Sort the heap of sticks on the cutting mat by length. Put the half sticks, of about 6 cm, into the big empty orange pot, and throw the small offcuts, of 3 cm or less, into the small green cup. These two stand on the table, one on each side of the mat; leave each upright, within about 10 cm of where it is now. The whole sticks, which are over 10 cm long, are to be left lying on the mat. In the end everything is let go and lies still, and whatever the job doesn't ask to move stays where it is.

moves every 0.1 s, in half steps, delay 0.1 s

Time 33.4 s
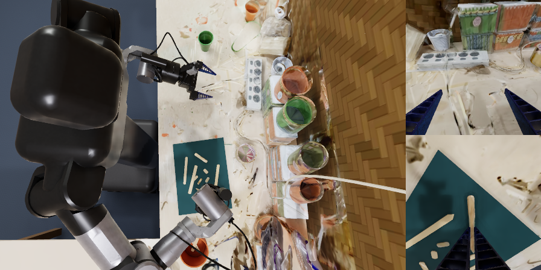C580 R497775237500600500433500425010e451684197 L507757354594530484485497401103e381705373

R498502500500500500509
hold
hold
hold
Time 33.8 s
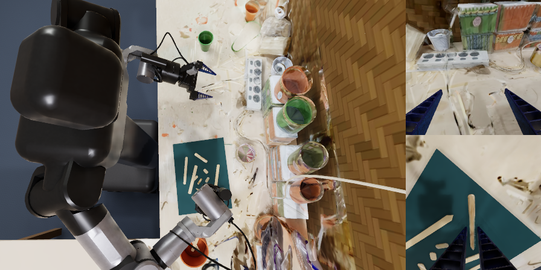C580 R497776237500600500433500425019e451684197 L507757354594530484485497401103e381705373

R498478500500506500500
R498456502500510500500
R495456518500542500500
R492468532500574500500
R486484537502582500500
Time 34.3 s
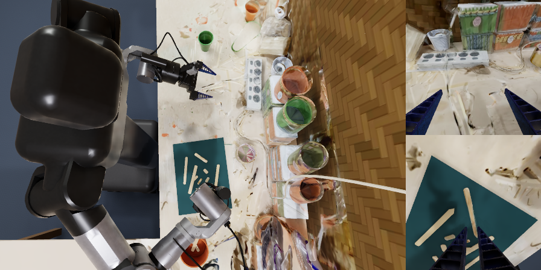C580 R496768239500600499413499451019e450684196 L507757354594530484485497401103e381705373

R486490537502582500500
R484494537502584500500
R486494539502584500500e477542519
R484494537500582500500e477544523
